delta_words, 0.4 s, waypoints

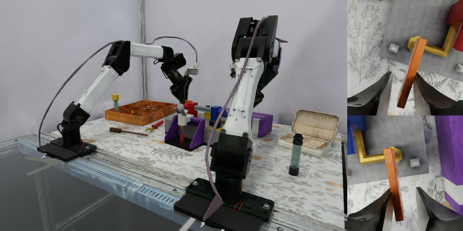R 279 224 919, -44 75 49, 76 1 65, 25. L 54 221 1114, 61 74 -29, -41 -2 -91, 25. Camera 350, 0 26 97, 100 1 0

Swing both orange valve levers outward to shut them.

R up 1 near 1 tipaway 1 cw 7 close 1 L left 2 down 1 away 2 tipaway 1 ccw 5 close 2
